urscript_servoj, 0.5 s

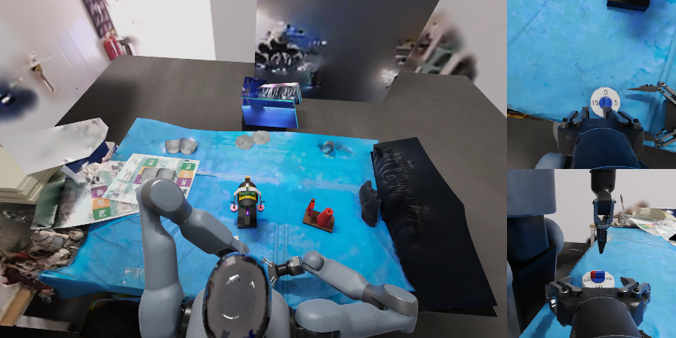R joints -26 23 -50 106 37 21 -46, 216 -40 63, -20 92 -34, 98 21 -1, 99. L joints -66 -80 103 -133 150 -20 -38, 215 37 102, 0 0 -100, 22 -98 0, 29. Camera -56 -20 1242, 62 1 -79, 6 -100 3
servoj([-0.4500, 0.4080, -0.8670, 1.8540, 0.6445, 0.3641, -0.8020]) # right
rq_move(10) # right
servoj([-1.1541, -1.3979, 1.8059, -2.3238, 2.6254, -0.3458, -0.6567]) # left
rq_move(184) # left

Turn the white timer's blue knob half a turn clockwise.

servoj([-0.4341, 0.3364, -0.8511, 1.8822, 0.6821, 0.3849, -0.8429]) # right
rq_move(8) # right
servoj([-1.2315, -1.3203, 1.8325, -2.3806, 2.6427, -0.3009, -0.6838]) # left
rq_move(181) # left
